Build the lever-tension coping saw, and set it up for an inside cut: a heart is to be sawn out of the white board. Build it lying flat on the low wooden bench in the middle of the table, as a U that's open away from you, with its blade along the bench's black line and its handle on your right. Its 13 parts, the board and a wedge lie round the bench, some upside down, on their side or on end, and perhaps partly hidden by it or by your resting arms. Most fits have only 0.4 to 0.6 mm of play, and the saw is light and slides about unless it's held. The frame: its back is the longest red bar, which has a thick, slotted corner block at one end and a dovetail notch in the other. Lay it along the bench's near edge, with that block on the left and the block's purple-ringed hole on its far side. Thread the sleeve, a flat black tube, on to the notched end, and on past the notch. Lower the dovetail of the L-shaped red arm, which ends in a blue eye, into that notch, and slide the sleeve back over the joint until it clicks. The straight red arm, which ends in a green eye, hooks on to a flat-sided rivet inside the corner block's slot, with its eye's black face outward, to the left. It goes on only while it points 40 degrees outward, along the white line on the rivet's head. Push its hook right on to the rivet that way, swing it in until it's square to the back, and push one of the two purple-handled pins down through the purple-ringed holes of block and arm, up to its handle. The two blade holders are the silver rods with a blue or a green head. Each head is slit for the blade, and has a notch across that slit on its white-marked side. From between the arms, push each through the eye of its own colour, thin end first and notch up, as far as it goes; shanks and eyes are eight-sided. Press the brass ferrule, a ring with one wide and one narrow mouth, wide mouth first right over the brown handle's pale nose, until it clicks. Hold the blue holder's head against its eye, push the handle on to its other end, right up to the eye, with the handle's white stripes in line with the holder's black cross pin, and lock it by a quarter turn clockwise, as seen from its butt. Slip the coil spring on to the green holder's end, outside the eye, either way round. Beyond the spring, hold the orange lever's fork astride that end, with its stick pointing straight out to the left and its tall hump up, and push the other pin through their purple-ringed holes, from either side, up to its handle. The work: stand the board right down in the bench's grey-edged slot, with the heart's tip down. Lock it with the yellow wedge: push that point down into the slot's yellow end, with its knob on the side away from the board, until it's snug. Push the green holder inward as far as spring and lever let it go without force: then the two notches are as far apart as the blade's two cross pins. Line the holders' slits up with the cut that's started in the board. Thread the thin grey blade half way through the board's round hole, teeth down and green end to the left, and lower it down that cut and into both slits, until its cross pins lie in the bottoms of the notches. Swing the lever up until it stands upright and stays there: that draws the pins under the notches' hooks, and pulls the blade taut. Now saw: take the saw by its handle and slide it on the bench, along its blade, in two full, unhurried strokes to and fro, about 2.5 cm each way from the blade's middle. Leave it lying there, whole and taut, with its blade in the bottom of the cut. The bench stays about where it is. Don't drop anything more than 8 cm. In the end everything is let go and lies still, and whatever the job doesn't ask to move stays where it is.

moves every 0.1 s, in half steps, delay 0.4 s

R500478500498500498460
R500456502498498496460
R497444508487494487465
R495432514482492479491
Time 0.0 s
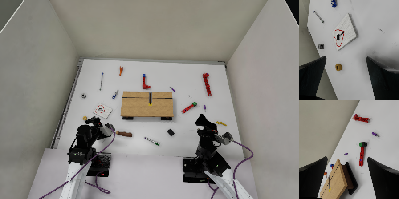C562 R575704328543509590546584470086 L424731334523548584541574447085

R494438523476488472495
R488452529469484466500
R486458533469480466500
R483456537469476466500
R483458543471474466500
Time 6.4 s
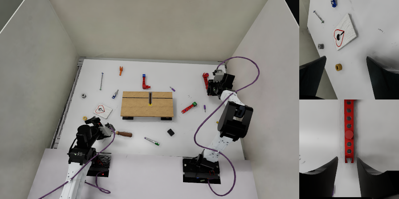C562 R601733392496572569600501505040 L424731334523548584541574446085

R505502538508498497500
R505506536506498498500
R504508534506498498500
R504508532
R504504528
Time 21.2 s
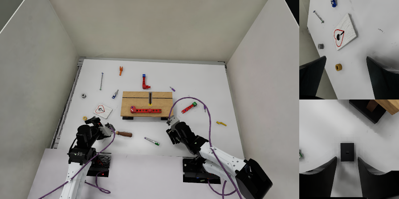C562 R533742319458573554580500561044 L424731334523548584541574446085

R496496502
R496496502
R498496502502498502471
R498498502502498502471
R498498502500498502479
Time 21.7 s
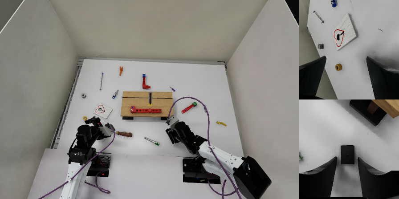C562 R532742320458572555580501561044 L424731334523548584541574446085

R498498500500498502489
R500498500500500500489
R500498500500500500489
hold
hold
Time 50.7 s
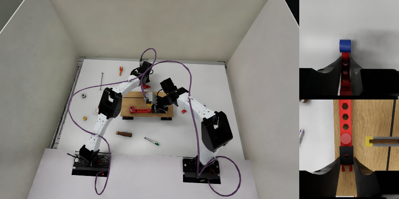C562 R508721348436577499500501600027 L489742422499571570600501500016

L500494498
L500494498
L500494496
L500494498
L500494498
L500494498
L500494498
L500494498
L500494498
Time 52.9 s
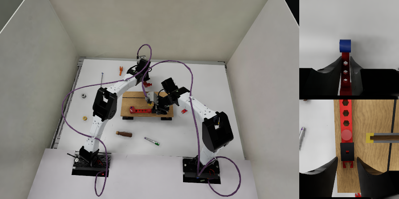C562 R510720348437578499502503600040 L492729418511568572598481503016

R547390430489524509493 L545368457515506401490
R530410446481544517500 L543366451513510401490
R504446478474560526500 L538372441511516401490
R486482499464568531500 L533374433511522403490
R473498520461570537500 L524378416509528403490
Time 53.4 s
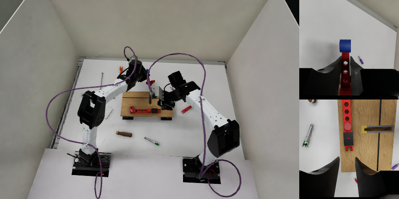C562 R518699344436577505506499600032 L498709407539550577574433506016

R464492535463572541500 L515378401507534405490
R463474541467570548500 L507382397508536415490
R461460543470570552500 L501386398509538425490
R463450543472566556500 L498402420510532441490
R463446543470564560500 L497424436509528455490
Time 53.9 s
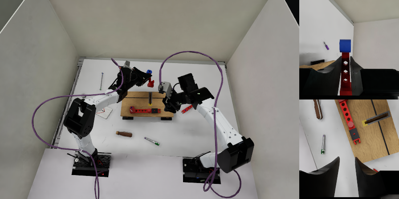C562 R519694341431570519541517589032 L500694391564522573530405502016

R465442541471560564500 L501448464508520469490
R467438540469558566500 L501470482507512481490
R469430538469552570500 L502482494505508490490
R471422536471550572500 L500492500506504494490
R476418532471544574500 L500494502504504496490
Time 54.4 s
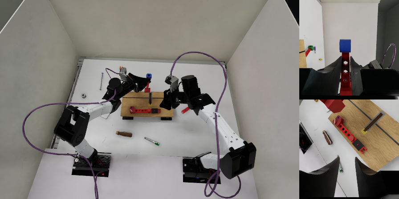C562 R515689346425555536564547561032 L499680376578497562497400499016

R480412528471542576500 L500496504504502496490
R486408527472536578500 L500500504
R490408527470534580500 L502504504
R485422537470528582500 L502508504
R477438548472524582500 L502514506
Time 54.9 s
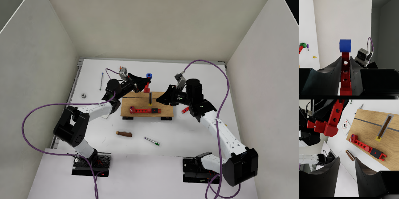C562 R511682349421537549556576532032 L499678375579493560494400498016

R466476563483518563500 L502516506
R457512573491512543500 L502516506
R459524567500508526500 L502510504
R461520549505504516500 L500504502
R474498526511504511500
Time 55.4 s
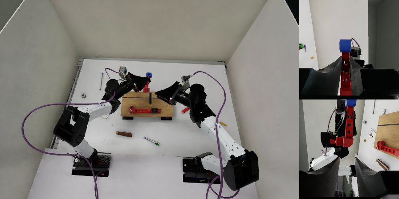C562 R509672353420512559518598504032 L499677375580491560492400496016

R483484515513504509500
R487482509511502507500
R488490507506502506500
R488496507504502504500
R488498507
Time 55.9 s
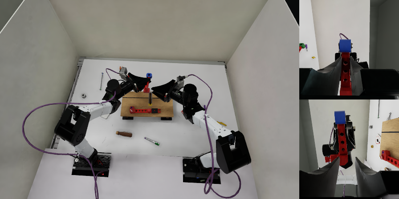C562 R505678362421508561510600500032 L500678375580492560492400496016

R488500505
R492502507
R498500504
hold
hold
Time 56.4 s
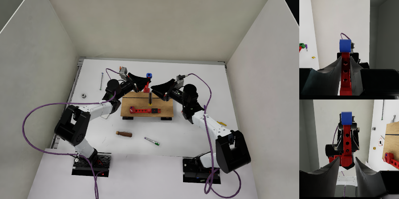C562 R503677362421505561508600503032 L500678375580492560492400496016

hold
hold
hold
hold
R490500507
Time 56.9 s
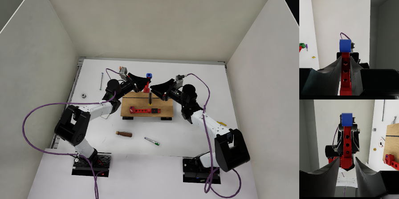C562 R503677363422504562508600503032 L500678375580492560492400497016

R485502513500498502500
R481502515
R479494518
R479480518506498504500
R479466518510498503500
R481464517510498503500
R481468515508500503500
R477470516508500503500 L504498498
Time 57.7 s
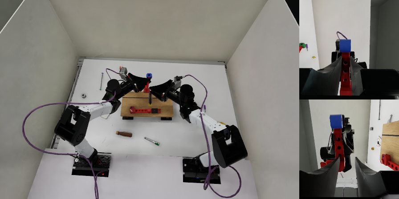C562 R501682364421508561509600499032 L500678375580492560492400497016

R479472512508498503500 L506498498
R483472509508498503500 L504498498
R486472505506498504500 L510498493
R486472503506498504500 L509498491
R486474503506496504500 L509498491
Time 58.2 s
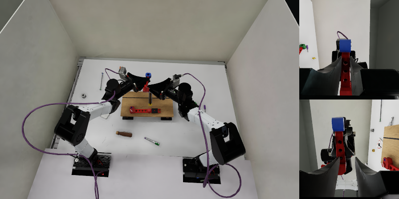C562 R499681367422507562508600500032 L498678377578492562492400497016

R486474503506496504500 L509498491
R486474501506496504477 L509498491
R488478497506496502477 L509498491502506500490
R489486493504496502483 L509498489502506500490
R489494493 L509500489502506502490
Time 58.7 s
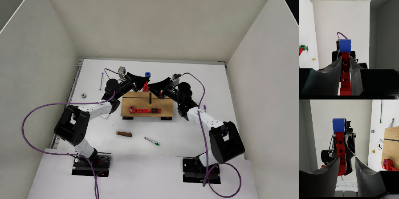C562 R499681368422506562508600501032 L498678377578492562492400498016

R489494493 L509500489502506502490
R489494493 L509502489502506502490
R491494493 L509502489502506502490
R491494493 L509502489502506502490
R491494493 L509502489502506502490
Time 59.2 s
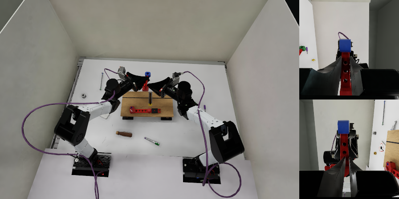C562 R499679369422504563507600502007 L498678378577492563492400497016

R491494493 L509502489502506502490
R491494493 L509502489502506502490
R491494493 L509502489502506502490
R491494493 L509502489502506502490
R491494493 L509502489502506502490
R491494493 L509502489502506502490
R491494493 L509500489502506502490
R491494493 L509502489502506502490
R491494493 L509502489502506502490
R491494493 L509502489502506502490
R491494493 L509502489502506502490
R491494493 L509502489502506502490
R491494493502496500525 L509502489502506502490
R491494493502496500525 L509502489502506502490
R491496493502496500519 L509502489502506502490
R498498496 L504502496
R515504511 L487502513
R519504515500506500500 L487500515
R519504515500506500500 L487500515
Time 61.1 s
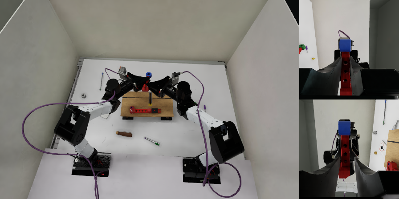C562 R495677366420503559507600504031 L501678374581492558492400497016

R517504513 L487500513
R513504509 L487500513
R520504505 L489500513
R524504498498502498500 L491500511
R524506492 L491500511
R521506482 L493500511
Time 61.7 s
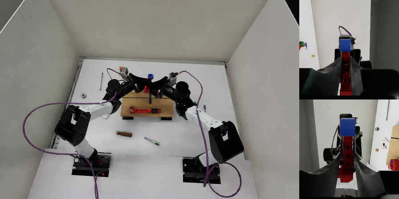C562 R495677366419503559506600504031 L501678374581492558492400497016

R518506475496494498500 L493500509
R518508471496494496500 L494500506
R518512469494492496500 L496500504
R516512469494494496500
R512514471494494496500
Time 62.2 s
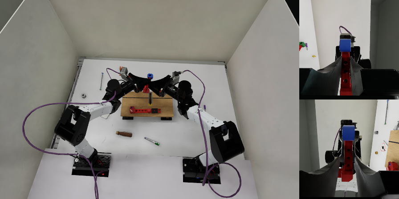C562 R499676368421502561506600505031 L500678375581492558493400497016

R508518473494494496500
R504522476492494497500
R502524478492496495500
R502524478492496495500
R503524480492496495500
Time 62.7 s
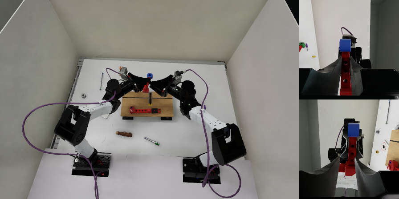C562 R502674367420500560505600506031 L500678375581492559493400496016

R503520482492498497500
R501514488
R502508494
R500504498
hold
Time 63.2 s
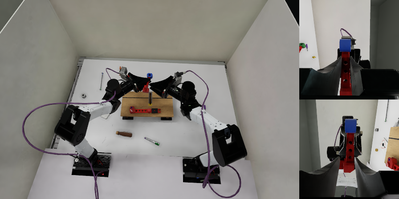C562 R502676365419502559506600504031 L500678375580492559493400496016

hold
hold
R490498503502510500500
R484498505504520502500
R486498507504520502500
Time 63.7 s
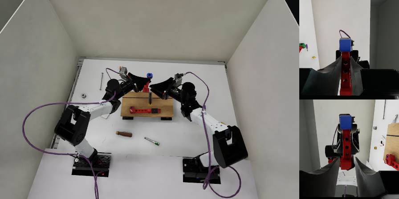C562 R502678364419505559507600502031 L500678375580492559493400496016

R485494511504516502500
R489486521506512504500
R485484521506510504500
R483484521506508504500
R482484523506506504500
R480484528506506504500
R482480525508504505500
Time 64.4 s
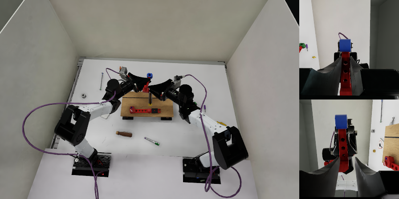C562 R500679364424506564508600500031 L500678375580492559493400496016

R482476523508504505500
R483474519508502505500 L504500496
R483474517508502505500 L506498494
R483474517508502505500 L506498494
R483474517508502505500 L504498496
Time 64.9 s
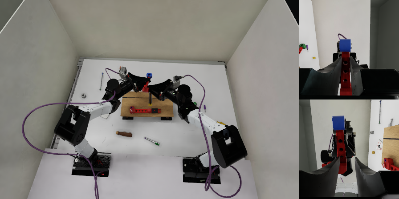C562 R500681365425507565509600500031 L499678376579492560493400497016

R485476513508502505477 L504498496
R488478507506502504477 L507498491
R492484501504500504483 L511498487500506500490
R494496496 L511500487500508500490
R494496494 L511500487500508500490
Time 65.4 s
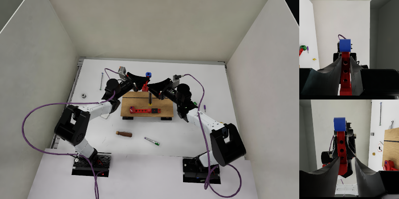C562 R499679368425505566508600502025 L498678378578492562493400497016

R494496494 L511500487500508500490
R494496494 L511500487500508500490
R496496494 L511500487500508500490
R496496496 L511500487500506500490
R496496496 L511500487500506500490
R496496496 L511500487500508500490
R496496496 L511500487500506500490
R496496496 L511500487500506500490
R496496496 L511500487500506500490
R496496496 L511500487500506500490
R496496496 L511500487500506500490
R496496496 L511500487500506500490
R496496496 L511500487500506500490
R496496496 L511500487500506500490
R496496496 L511500487500506500490
R496496496500498502525 L511500487500506500490
R496496496500498502525 L511500489500506500490
R496500496500498500519 L511498487500506500490
R498514496496498496500 L509496487502506498490
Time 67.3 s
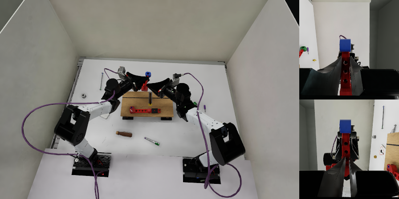C562 R498678368426503568508600503007 L497678378577492563493400497016

R505516490496496496500 L509496487502506498490
R511516485494496496500 L509496489502506498490
R515516483494494496500 L509496489502506498490
R521516478494494496500 L509496489502506500490
R524516474494494496500 L509496489502506500490
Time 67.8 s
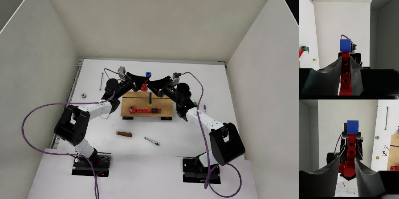C562 R498676368426500568506600506031 L498679378578493563493400497016

R526516474494494496500 L509496489502506500490
R528516474494494496500 L505496492
R528516476494494496500 L502496496
R524518478496496496500
R523518482496498496500 L496498504
R521518486496498496500 L495498508
R521518486496498496500 L493498511
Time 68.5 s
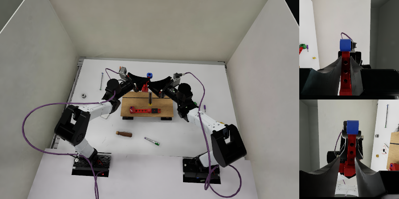C562 R499675367425501566506600505031 L499678376580492560493400497016

R521518486496498496500 L493498511
R521518488496500496500 L493498511
R519518491496500496500 L491498513500494498490
R516516495 L487498517500492498490
R510514501 L485498519500490498490
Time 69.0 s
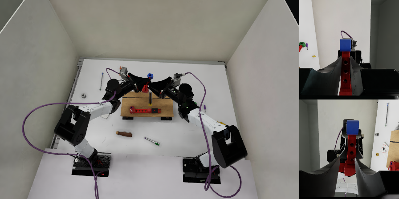C562 R500675366424501565506600505031 L500678375581492558493400497016

R511512507496504498500 L485498519500490498490
R509510507496504498500 L487498517500492498490
R506508506 L489498515500492498490
R502506504 L489498513500494498490
R502502504 L491498513
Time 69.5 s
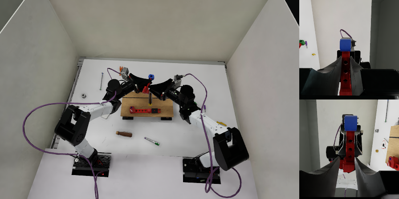C562 R501677363422502563506600504031 L501678374582492556493400497016

L493500509
L496500504
hold
hold
L502504500
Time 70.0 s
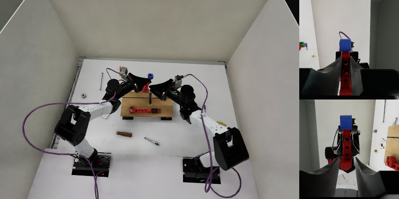C562 R502678363423503563506600503031 L500678375581492559492400497016

L502504500
L502504500
hold
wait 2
R490500505502510500500
R483500509502518500500
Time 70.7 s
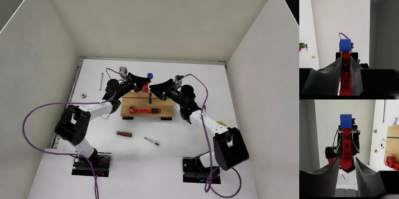C562 R502678363423503563506600503031 L499678376580492559492400497016

R485500509502518500500
R483500509502514500500
R485500511502510500500
R483498515502508502500
R479498514
R475498514
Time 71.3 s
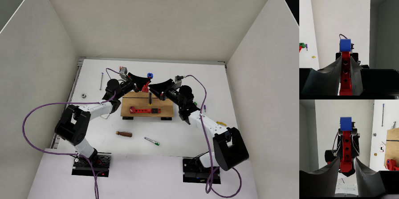C562 R501678365427504568507600502031 L499678376580492559492400497016

R475494518
R477484514506500504500
R479476512508500503500
R480476507508500503500 L504498498
R480476505508498503500 L504498498
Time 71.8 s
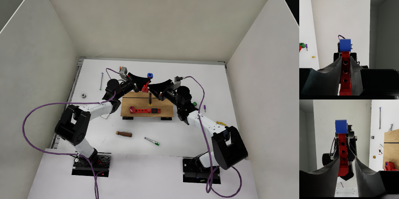C562 R500681366430506571509600500031 L499678376580492559492400497016

R480476505508498503500
R480476505508498503500
R480476503508498503477
R484478499506498504477 L506500494
R488486497504496502483 L507502491
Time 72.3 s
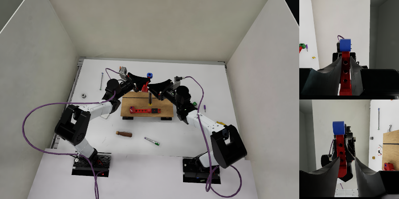C562 R500681367430506571509600500031 L499678376580492560492400497016

R492498495 L509506487
R491498493 L509506487
R491498493 L511506487
R493498492 L511506487
R493498492 L509506487
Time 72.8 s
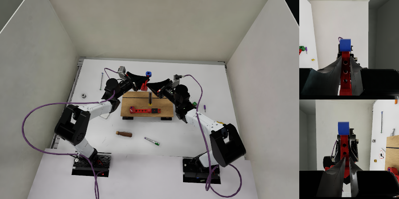C562 R498678369431503573508600503008 L498677378578491562491400496016

R493498492 L509506487
R493498492 L509506487
R494498494 L509506489
R494498494 L509506489
R494498494 L509506489
R494498494 L509506489
R494498494 L509506489
R494498494 L509506489
R494498494 L509506489
R494498494 L509506489
R494498494 L509506489
R494498494 L509506489
R493498492500496502525 L509506489
R493498492500496502525 L509506489
R493496492500496502519 L509506489
R496494494 L507506491
R503494488 L507508491
R511492483 L507508491
R515492479502496502500 L507508491
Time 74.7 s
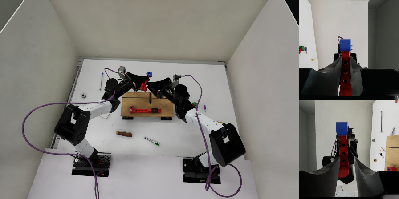C562 R498679369431504572508600503031 L498677378578491561491400496016

R518492477 L507506491
R522492472502494500500 L507506491
R526492470502494500500 L507508491
R526492470502494500500 L504510494
R532500478 L491508509
R536512493498506498500 L476506524498488502490
R536512495498508498500 L476506526498486502490
R536512497498508498500 L478506526498486502490
